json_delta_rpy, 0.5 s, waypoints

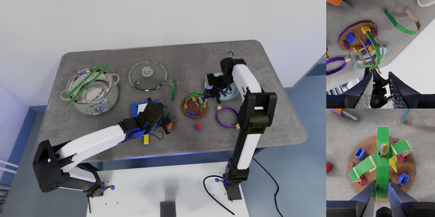R 389 -234 111, 2 50 -86, 100 -3 1, 13. L 275 -33 195, 65 -50 -58, 76 41 50, 20. Camera -118 -3 891, 50 -2 -87, -7 -100 -2

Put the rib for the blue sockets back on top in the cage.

{"right": {"position": {"x": -0.9, "y": -1.6, "z": 0.2}, "rotation": {"roll": 0.0, "pitch": 0.1, "yaw": -0.2}, "grip": 0.31}, "left": {"grip": 0.22}}
